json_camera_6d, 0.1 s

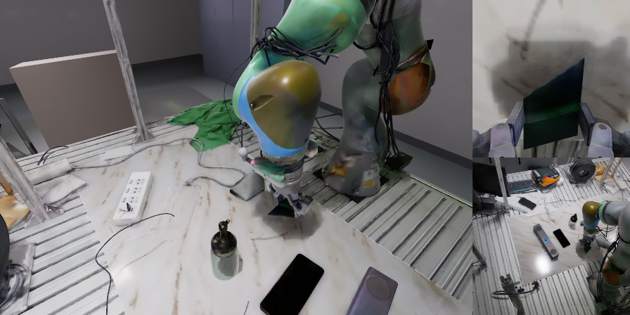R 150 142 704, 19 68 71, -66 -44 60, 59. Camera 574, 0 -81 -58
{"arm": {"position": [0.150, 0.142, 0.704], "rotation": [-0.721, 0.588, -0.366, -0.665, -0.439, 0.605], "gripper": 0.059}}

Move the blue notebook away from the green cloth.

{"arm": {"position": [0.162, 0.166, 0.708], "rotation": [-0.710, 0.600, -0.368, -0.674, -0.430, 0.601], "gripper": 0.050}}
